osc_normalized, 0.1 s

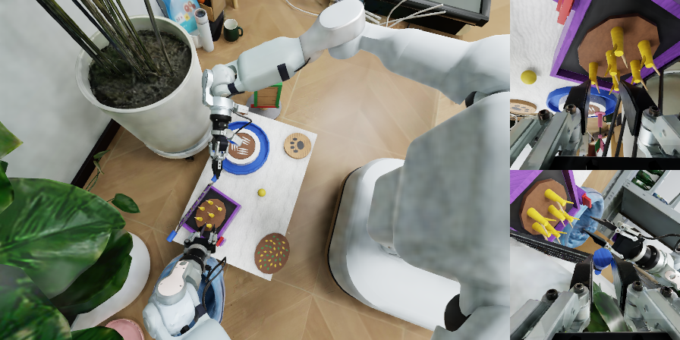R 533 61 408, -23 91 -36, -59 16 79, 17. L 507 216 340, 13 -56 -82, 97 22 1, 27. Camera 357 189 1068, 10 -27 -96, -94 -33 0

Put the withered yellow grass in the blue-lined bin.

[0.000, 0.000, 0.000, 0.000, 0.000, 0.000, 1.00, 0.012, 0.001, -0.014, 0.006, -0.001, 0.016, 0.44]
